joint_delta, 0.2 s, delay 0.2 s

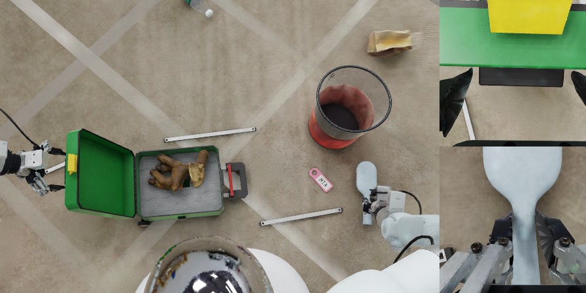R joints 0 23 -112 77 118 20 3, 295 -550 34, 44 -9 -89, -19 -98 0, 22. L joints -46 -20 109 -72 -50 -23 67, 418 383 329, 0 -62 -78, -100 0 0, 92. Camera 99 -10 1425, 30 -3 -95, -10 -99 0

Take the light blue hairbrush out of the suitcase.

R499501501497501499499524 L500500500500500500500501
